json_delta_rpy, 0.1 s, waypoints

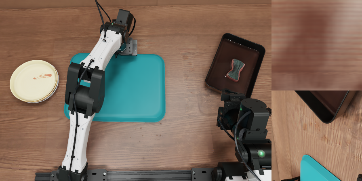R 244 -246 170, 76 2 -65, -65 -2 -76, 69. L 519 102 16, 27 0 -96, -2 -100 0, 90. Camera 27 41 900, 33 0 -94, -2 -100 -1

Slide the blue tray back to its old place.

{"right": {"position": {"x": 0.2, "y": 0.9, "z": 0.4}, "rotation": {"roll": 0.2, "pitch": 0.0, "yaw": -0.2}, "grip": 0.75}, "left": {"position": {"x": -35.0, "y": 0.6, "z": 0.0}, "rotation": {"roll": 0.0, "pitch": 2.7, "yaw": -0.1}}}
